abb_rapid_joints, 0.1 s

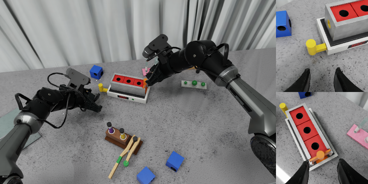R joints 17 110 -107 18 56 -30, 465 -65 153, 48 43 -76, 67 -75 1, 33. L joints -8 102 -73 -48 33 65, 461 155 72, 61 -48 -63, -63 -77 -2, 30. Camera 8 50 657, 60 -8 -80, -14 -99 0
T_ROB_R: MoveAbsJ [17.2,109.9,-107.3,17.7,56.0,-29.5], vmax, fine, tool0;
T_ROB_R: g_MoveTo 33.0;
T_ROB_L: MoveAbsJ [-8.0,101.8,-72.8,-48.3,33.0,64.9], vmax, fine, tool0;
T_ROB_L: g_MoveTo 30.0;

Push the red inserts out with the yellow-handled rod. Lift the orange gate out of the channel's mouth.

T_ROB_R: MoveAbsJ [17.3,106.8,-107.7,18.8,57.5,-29.6], vmax, fine, tool0;
T_ROB_R: g_MoveTo 31.9;
T_ROB_L: MoveAbsJ [-7.7,102.8,-73.8,-54.8,31.4,69.0], vmax, fine, tool0;
T_ROB_L: g_MoveTo 30.4;
